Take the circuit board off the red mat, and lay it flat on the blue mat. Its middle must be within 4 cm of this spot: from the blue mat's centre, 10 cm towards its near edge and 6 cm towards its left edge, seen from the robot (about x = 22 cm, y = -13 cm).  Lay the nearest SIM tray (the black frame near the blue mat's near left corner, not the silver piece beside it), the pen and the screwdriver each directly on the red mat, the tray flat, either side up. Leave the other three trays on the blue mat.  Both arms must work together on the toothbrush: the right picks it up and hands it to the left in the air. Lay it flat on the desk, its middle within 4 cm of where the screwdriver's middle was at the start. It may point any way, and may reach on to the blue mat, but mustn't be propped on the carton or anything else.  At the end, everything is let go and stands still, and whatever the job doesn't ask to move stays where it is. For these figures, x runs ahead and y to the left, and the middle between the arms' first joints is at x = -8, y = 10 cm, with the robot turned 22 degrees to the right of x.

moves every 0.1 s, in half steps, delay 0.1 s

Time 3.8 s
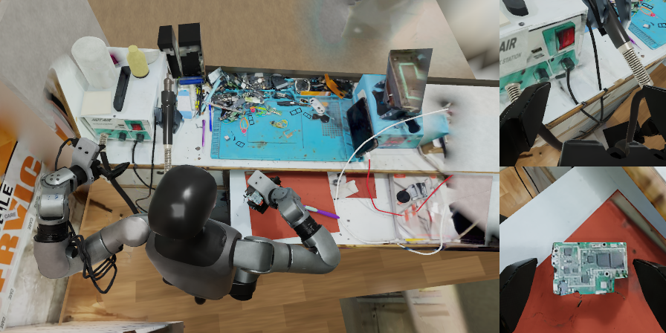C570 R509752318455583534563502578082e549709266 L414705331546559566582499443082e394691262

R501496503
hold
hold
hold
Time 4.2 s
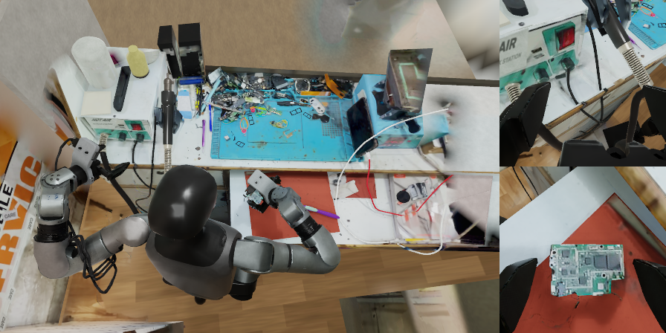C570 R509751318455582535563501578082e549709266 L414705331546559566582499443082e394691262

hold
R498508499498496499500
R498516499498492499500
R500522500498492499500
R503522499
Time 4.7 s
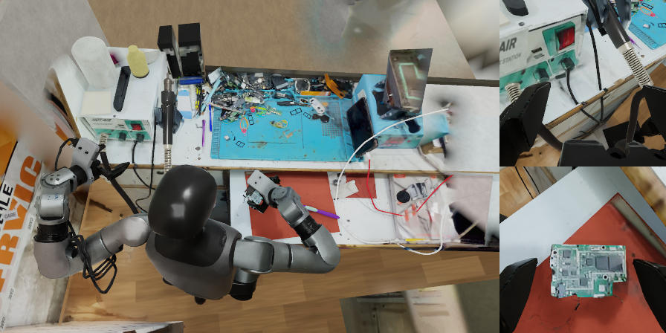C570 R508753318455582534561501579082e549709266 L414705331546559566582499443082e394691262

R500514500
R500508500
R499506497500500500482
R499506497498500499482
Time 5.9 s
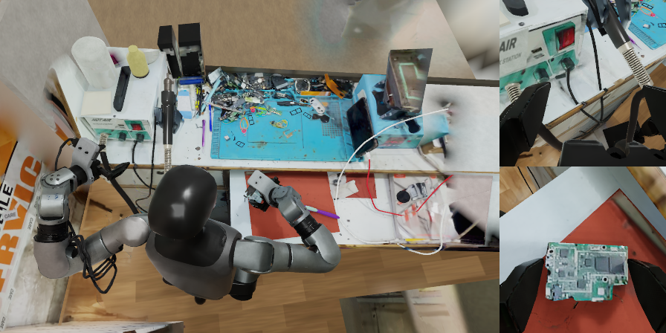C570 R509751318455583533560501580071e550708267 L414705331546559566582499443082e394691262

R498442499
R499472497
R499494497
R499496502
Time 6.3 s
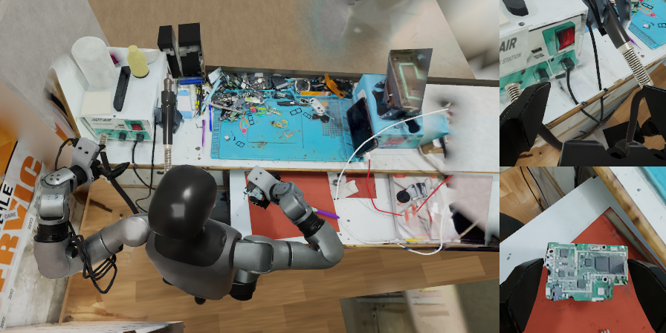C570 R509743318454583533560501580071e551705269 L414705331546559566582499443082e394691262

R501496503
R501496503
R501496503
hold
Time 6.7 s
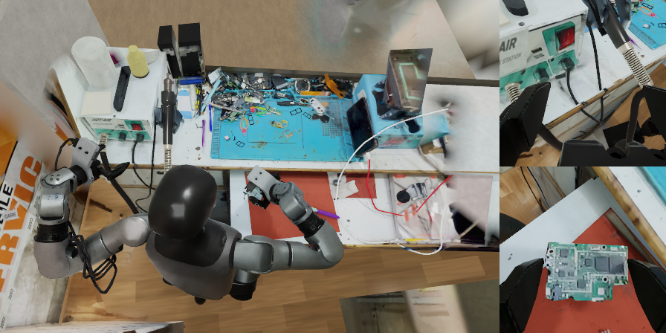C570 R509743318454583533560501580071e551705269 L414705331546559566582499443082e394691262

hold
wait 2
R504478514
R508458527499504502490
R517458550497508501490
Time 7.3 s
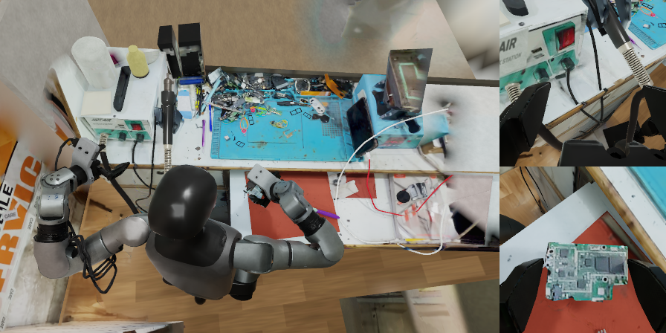C570 R509740320454582534560500580071e551704271 L414705331546559566582499443082e394691262

R522474561492510502490
R523486567490510502490
R526502570491512500490
R524512574493510501490
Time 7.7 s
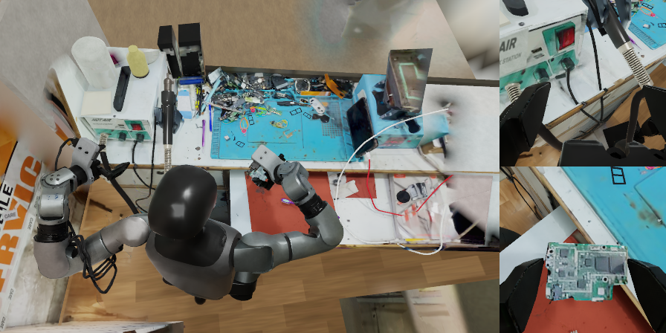C570 R512733331455582534563503578071e550700280 L414705331546559566582499443082e394691262

R525518577493510501490
R526522575494510499490
R522524566495508497490
R518524555496506495490
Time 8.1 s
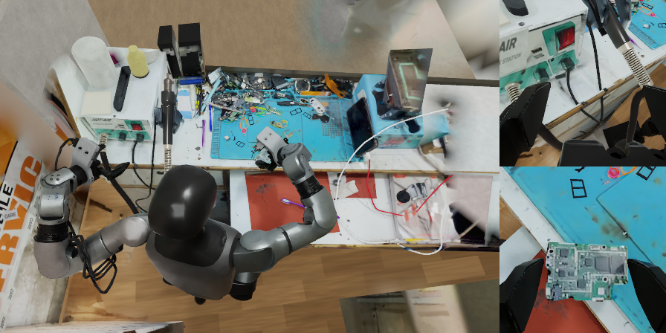C570 R515736344455583533567507574071e546699289 L414705331546559566582499443082e394691262

R515518544497506496490
R511512531
R507512524
R505512521
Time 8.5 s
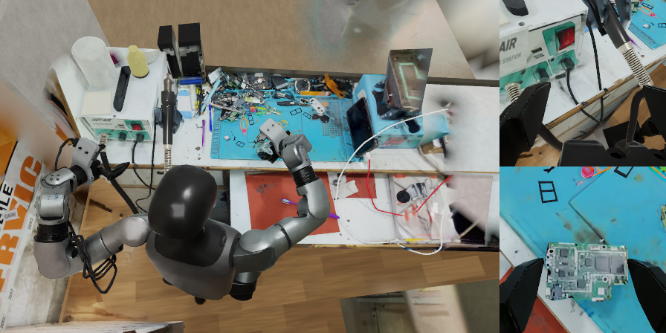C570 R517739350457584533570508571071e543699294 L414705331546559566582499443082e394691262

R501510519
R502506517501500498490
R500504516
R500506513
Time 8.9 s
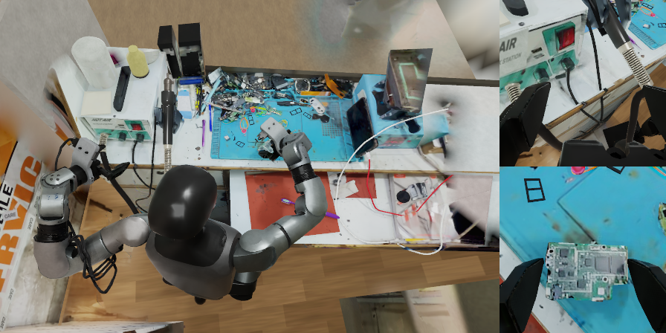C570 R518742353458585532570508570071e541700295 L414705331546559566582499443082e394691262

R498508508
R497508505
R498506504
R498502504503500499514
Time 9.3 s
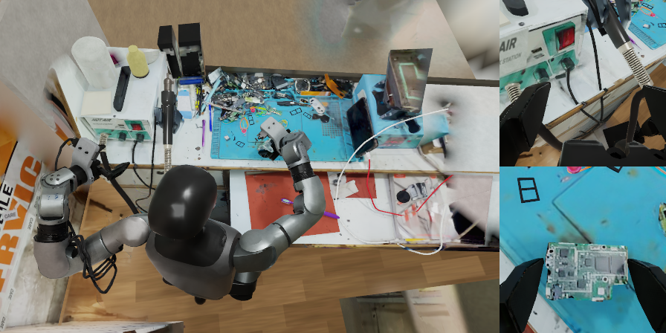C570 R518744353457585532570509570071e541701296 L414705331546559566582499443082e394691262

R498498504503500499511
R496498503503498499509
R496498503
R496498503
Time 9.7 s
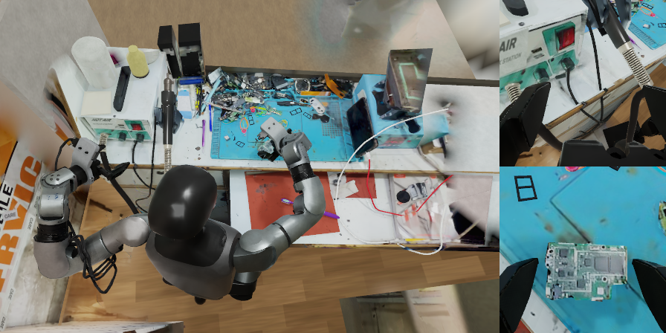C570 R518744354458585533571508570081e541701296 L414705331546559566582499443082e394691262

R498498504
R498498504
hold
hold
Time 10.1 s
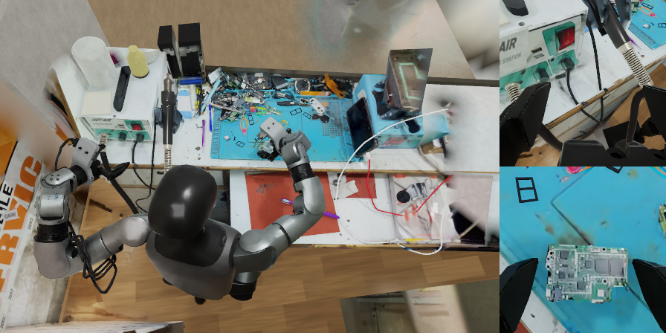C570 R517744354458584533570508571081e541701296 L414705331546559566582499443082e394691262

hold
R493478501501498498500
R486456501499494497500
R457460500496486498500
R435480499496480498500
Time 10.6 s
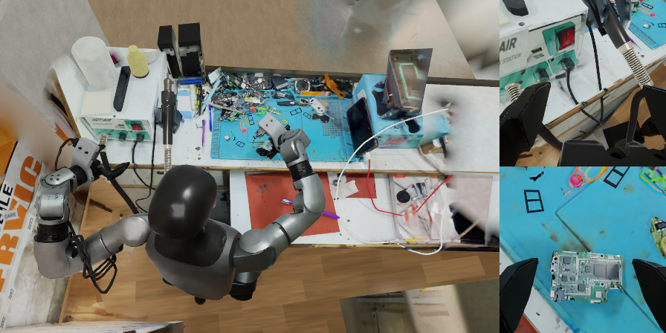C570 R516739355458584533568506573081e540699298 L414705331546559566582499443082e394691262

R427494497496478498500
R436500500496480498460
R447504501498484499460
R458508502498488499467
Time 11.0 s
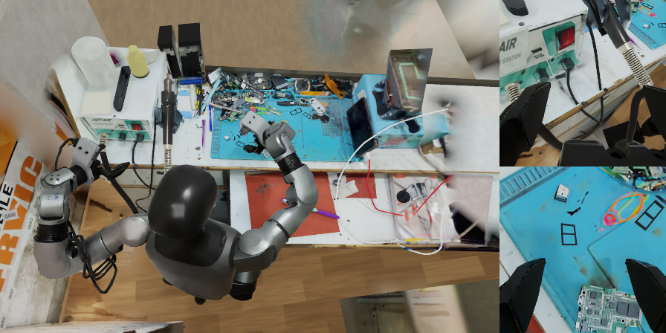C570 R503737355454585526558507581059e535697302 L414705331546559566582499443082e394691262

R467506503501490498487
R473502504501492498500
R482502504501494498500
R492506502
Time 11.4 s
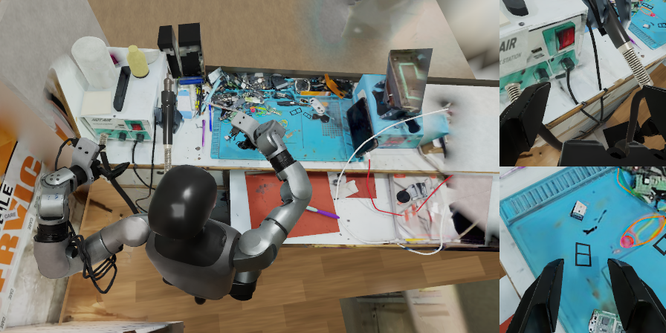C570 R497738355453585523553507584037e532698305 L414705331546559566582499443082e394691262

R497512501
R498514499
R499516497
R501516498
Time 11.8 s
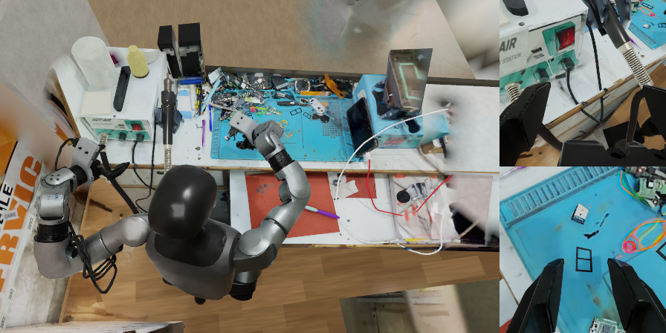C570 R496740356453585523552506585037e531699305 L414705331546559566582499443082e394691262

R501516498
R499514497
R501510498
R500506500
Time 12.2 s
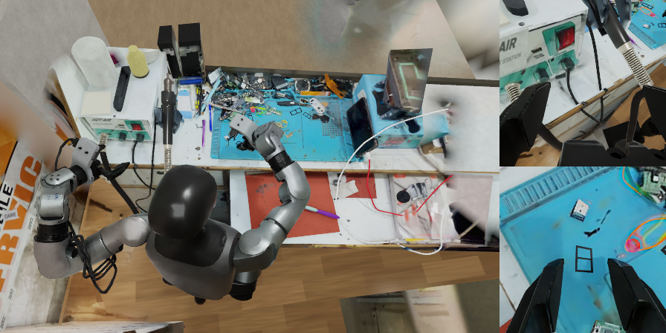C570 R496742356453585523553506585037e531700305 L414705331546559566582499443082e394691262

R498504499
R499504497
hold
hold
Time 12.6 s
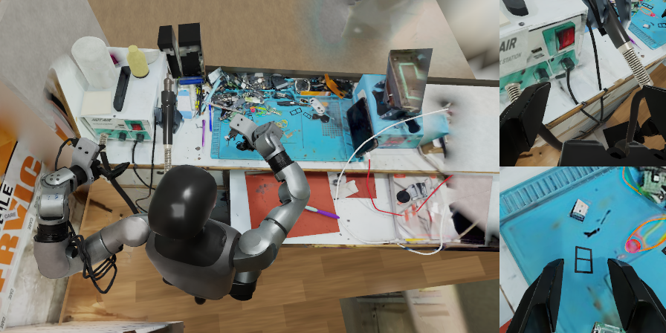C570 R496742356453585523552506585037e531700305 L414705331546559566582499443082e394691262

hold
hold
R501512498499500502500
R499522497498502504500
R499516502
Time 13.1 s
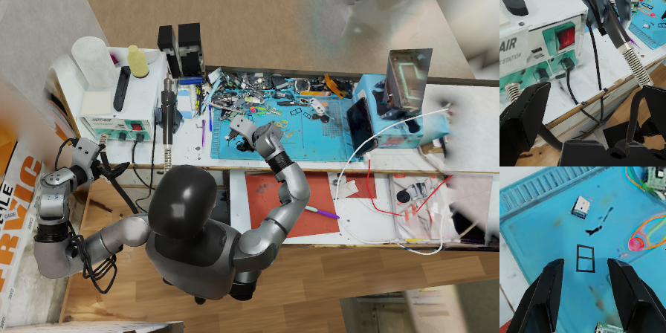C570 R496743355453585522553507585037e531700304 L414705331546559566582499443082e394691262

R498506504
R499506502500500500474
R498506499500500500474
R499506497498500499484
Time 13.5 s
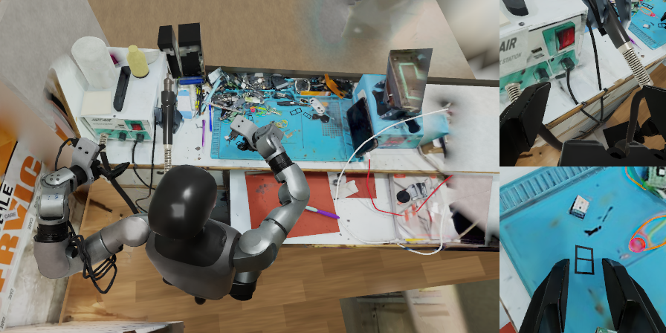C570 R496744356452585523553507585021e531701304 L414705331546559566582499443082e394691262

R499506497498500499495
R499506497498500499495
R499506497498500499495
R501494498498500499505
R501482498
R503464499
R501448503
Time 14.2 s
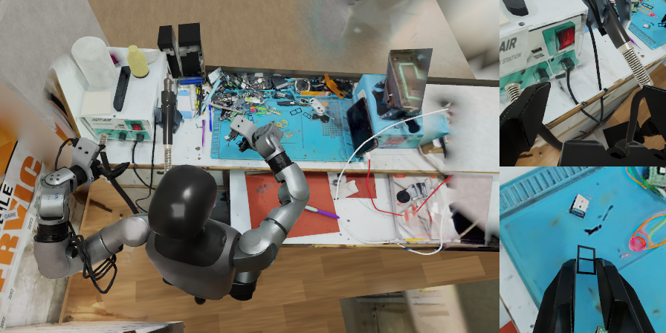C570 R497743355453585522553507584015e531701305 L414705331546559566582499443082e394691262

R499454506
R497472505
R498484504
R497484505
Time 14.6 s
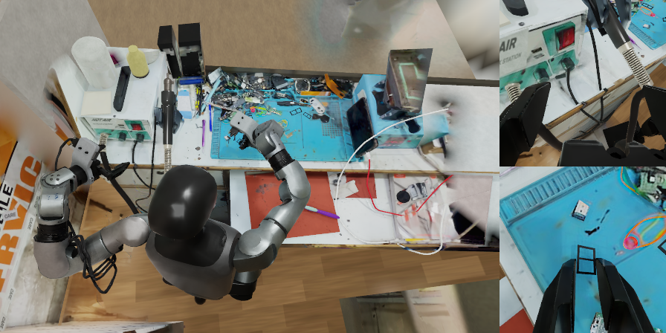C570 R497739355453586521553508584015e531698305 L414705331546559566582499443082e394691262

R497484505
R497484505
R497488505
R498492504
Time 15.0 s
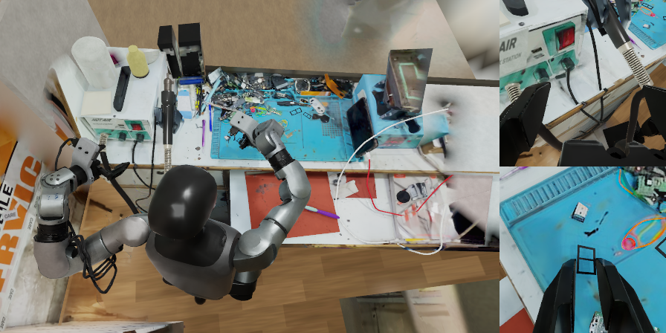C570 R497738355453586522553507584016e531698305 L414705331546559566582499443082e394691262

R499496502
hold
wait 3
R512488482502504501500
R522478459504506502500
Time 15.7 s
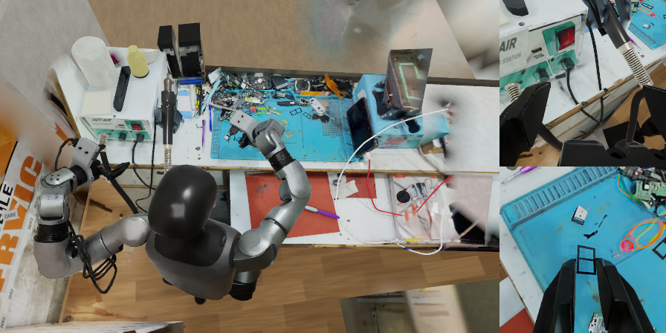C570 R497737355453585523553507585015e533697304 L414705331546559566582499443082e394691262

R533478438502510501500
R530482427502508501500
R532484427504508502500
R529496425504508502500
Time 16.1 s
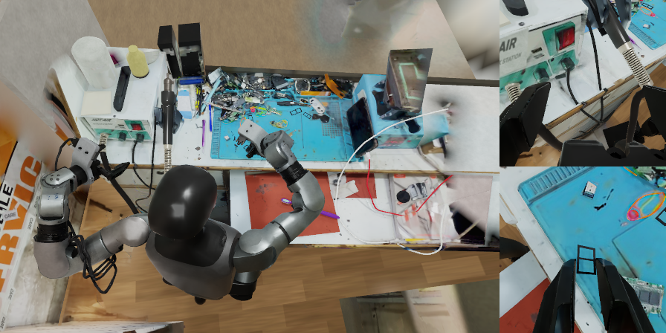C570 R503734346454584527558505581015e541698297 L414705331546559566582499443082e394691262

R526506426504508500500
R525510427504508500500
R522524433505510498500
R515540438504510497500
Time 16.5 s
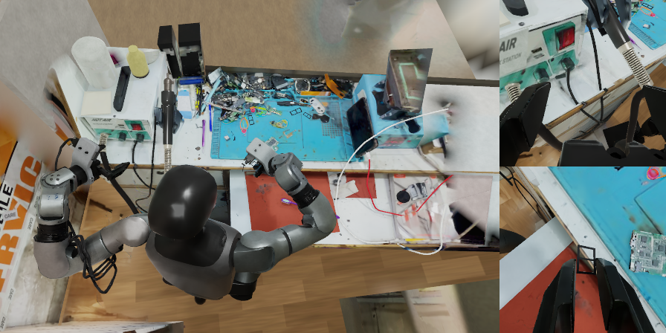C570 R509735332455584531562504578015e547702285 L414705331546559566583499444082e394691262

R510546444504510497500
R509530466504506497500e511504454
R507532479504506497500e508498464
R501538485500504500500
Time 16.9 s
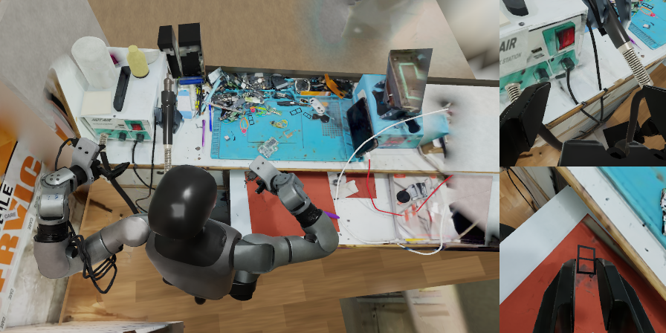C570 R511741324459584536566501575016e549707275 L414705331546559566583499444082e394691262

R495550479495506502500
R497542485
R502534488499504497500
R504530488
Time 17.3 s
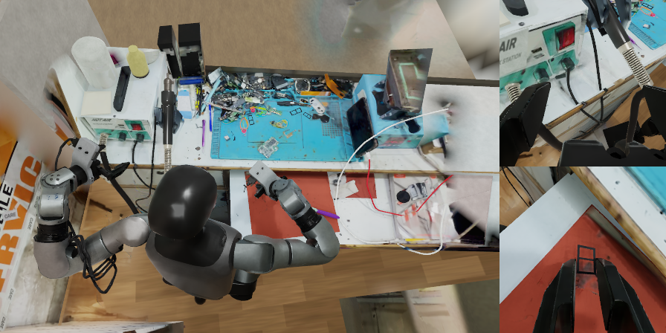C570 R510747322459584537568501573016e549708272 L414705331546559566583499444082e394691262

R501526489496502498500
R500526491
R501524489
R503524490
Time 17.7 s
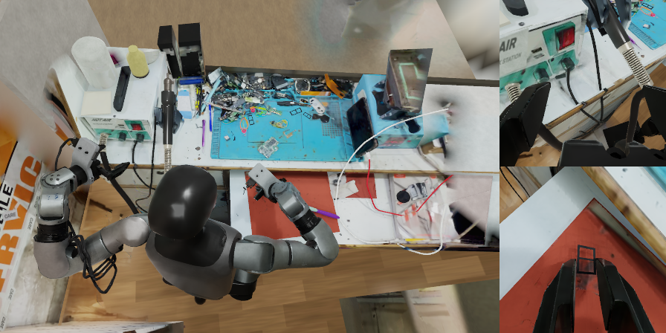C570 R510750322460584537568500573016e549709270 L414705331546559566583499444082e394691262

R503524490
R502524492
R501522489
R501516489496502500519
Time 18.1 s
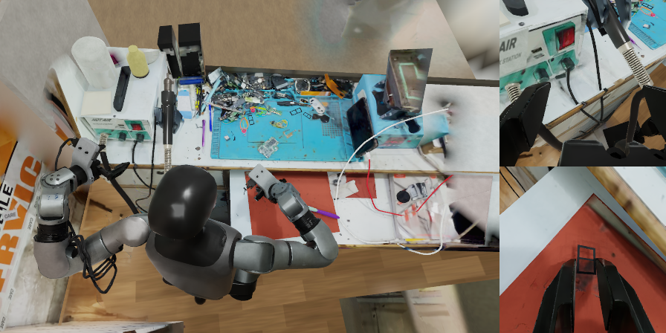C570 R511752322460584538568500573016e549710270 L414705331546559566583499444082e394691262

R501514489496502500519
R500512491496502500513
R501512489e503492495
R501512489e503492495
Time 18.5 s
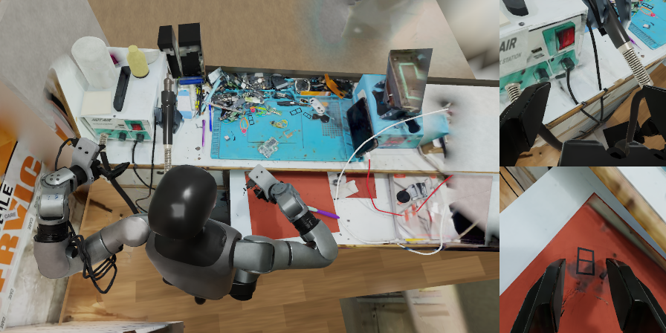C570 R511753322461584538569499572033e549710269 L414705331546559566583499444082e394691262

R498508490
R497504496
hold
hold
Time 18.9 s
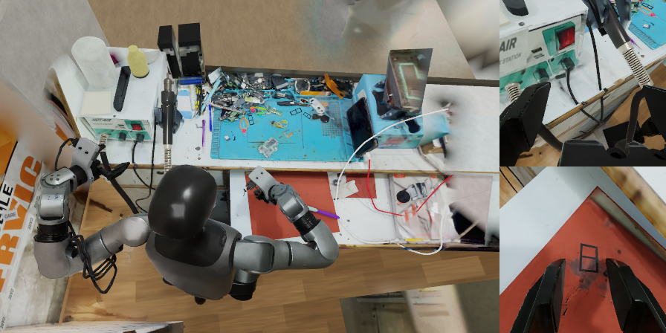C570 R511754321461584537569501572033e549709269 L414705331546559566583499444082e394691262

hold
hold
R498474504504504502500
R494450506506506506500
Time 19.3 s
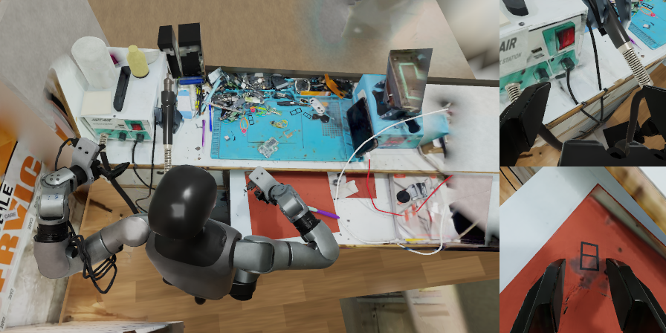C570 R511754321461584537569501572033e549710269 L414705331546559566583499444082e394691262

R482422522516514513500
R467410537524522519500
R454424548525526520493
R454446548521524516493e469532554
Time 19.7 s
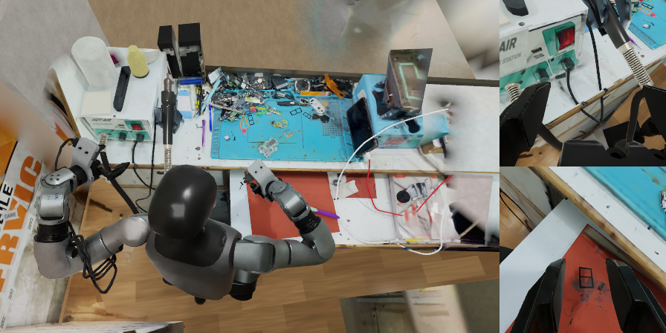C570 R506741326458576549576500565032e547712273 L414705331546559566583499444082e394691262

R459468544515522510495e482506542
R456480544510522510500
R435486549510520515500
R435490554511522513500
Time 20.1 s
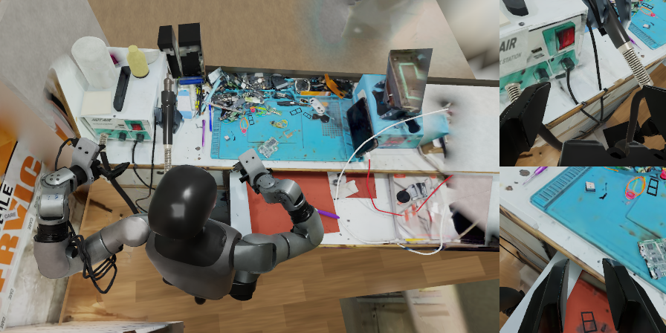C570 R498735335461566563584499554027e542717281 L414705331546559566583499444082e394691262

R455496537507516508500e476506532
R458498536504518505500e470504534
R453500545505520503500
R432498552505522507500
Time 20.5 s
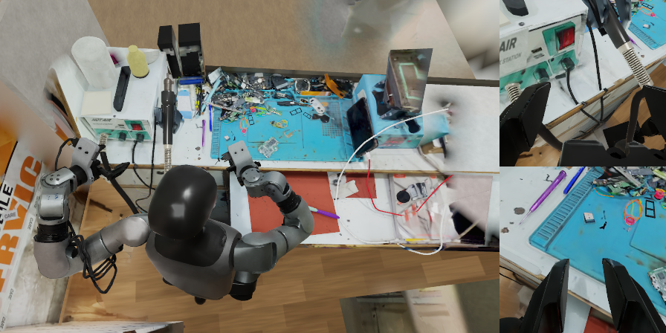C570 R490733343465561571590501543027e536719288 L414705331546559566583499444082e394691262

R457502543504518502500
R457504543500520500500
R454506548497522501500
R438506553496524503500
